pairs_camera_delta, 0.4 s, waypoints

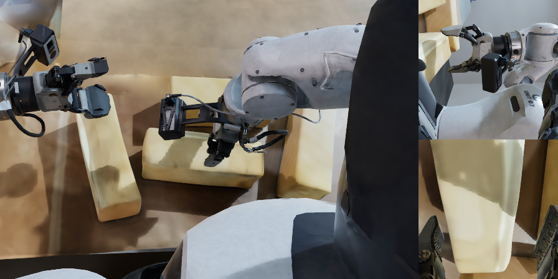R 0 3 804, -36 37 85, 2 -91 41, 93. L -170 -92 697, 95 -16 27, 19 -39 -90, 103. Camera 847, 20 -39 -90

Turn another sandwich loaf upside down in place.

R: position x=-3 y=+9 z=-4 rotation rx=-0.1 ry=+0.2 rz=+0.4 grip=+2 | L: position x=-3 y=+4 z=-2 rotation rx=-0.1 ry=-0.1 rz=+0.2 grip=+1
